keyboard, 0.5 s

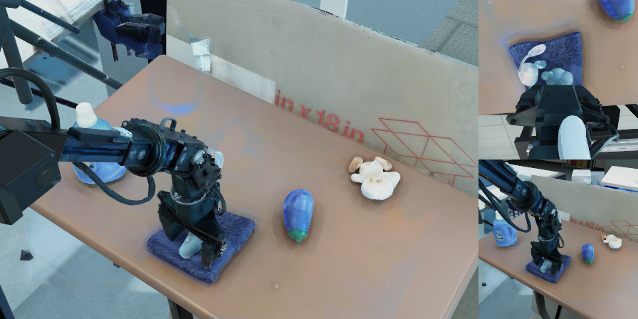R -57 623 459, 0 100 0, 76 0 -65, 50. Camera 655, 0 72 69, 100 0 0

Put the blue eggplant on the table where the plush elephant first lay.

> d7 r37 w3 k1 q2 j1
